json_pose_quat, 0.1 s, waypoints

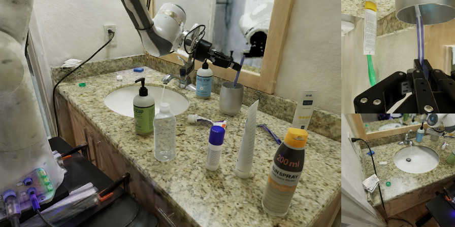R 653 -205 179, 38 -86 -34, 91 42 -4, 9. Camera -100 -578 400, 66 60 -45, 68 -73 1
{"arm": {"position": [0.653, -0.205, 0.179], "rotation": [0.473, 0.432, 0.696, -0.324], "gripper": 0.009}}

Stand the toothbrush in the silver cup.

{"arm": {"position": [0.657, -0.208, 0.165], "rotation": [0.475, 0.432, 0.692, -0.329], "gripper": 0.000}}
